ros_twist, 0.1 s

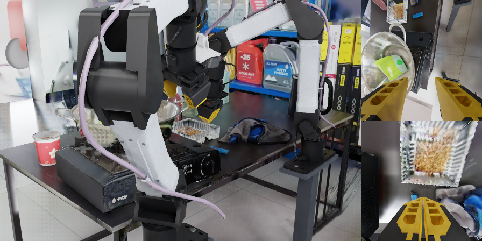R 300 -198 87, 17 -2 -98, 9 -100 3, 0. L 109 125 245, 31 -36 -88, -95 -10 -29, 49. Camera -439 720 436, 65 -70 -29, -73 -68 0

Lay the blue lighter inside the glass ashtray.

right_twist: {linear: {x: -0.026, y: 0.015, z: -0.010}, angular: {x: 0.00, y: 0.00, z: 0.00}}
right_gripper: {position: 0.000}
left_twist: {linear: {x: 0.000, y: 0.000, z: 0.000}, angular: {x: 0.00, y: 0.00, z: 0.00}}
left_gripper: {position: 0.050}
